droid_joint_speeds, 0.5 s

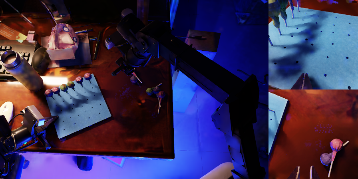R joints 11 124 118 -61 -9 0, 499 -168 115, 30 23 -92, 26 -95 -15, 14. L joints -4 138 94 -17 64 59, 498 123 17, 17 -91 -38, -98 -19 0, 0. Camera 158 -3 766, 36 -21 -91, -51 -86 0

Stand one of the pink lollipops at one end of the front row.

[-0.07, 0.40, 0.64, -0.65, 0.10, 0.17, 0.83, 0.00, 0.00, 0.00, 0.00, 0.00, 0.00, 1.00]
